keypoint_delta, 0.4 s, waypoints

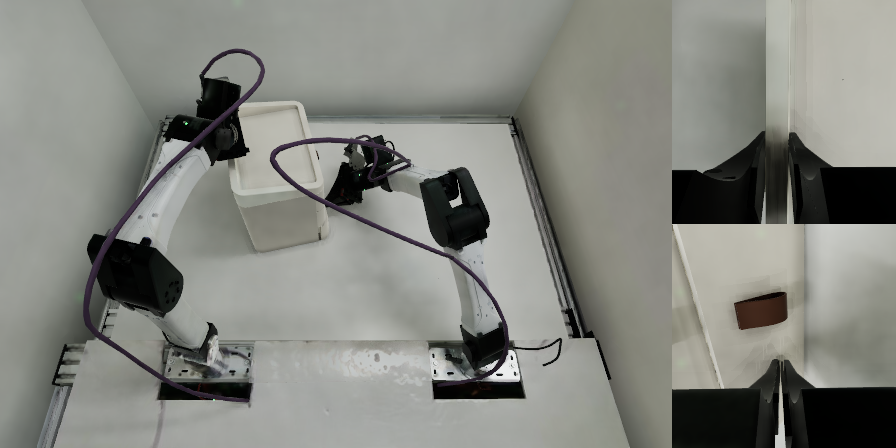R -21 911 597, -80 58 12, 59 80 10, 0. L -239 688 591, -18 70 69, 97 0 25, 15. Camera 950, 0 87 50, 100 0 0

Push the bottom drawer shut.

R484488495496494500496494501 L500504503485504492515504500
